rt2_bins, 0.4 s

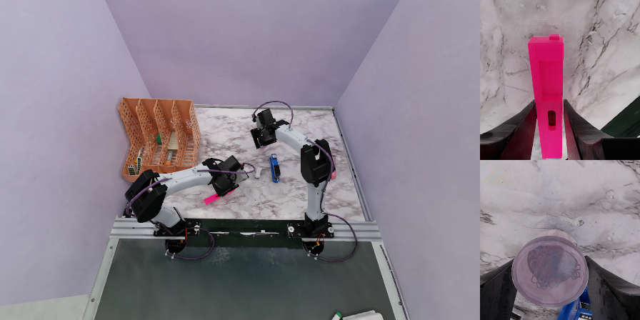R 431 -95 60, 44 18 -88, 39 -92 0, 60. L 158 103 47, 10 -21 -97, -87 -49 1, 25. Camera -180 34 939, 50 -1 -86, 1 -100 2

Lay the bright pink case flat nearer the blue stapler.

0 134 96 112 128 128 114 110 135 106 122 127 129 159 215
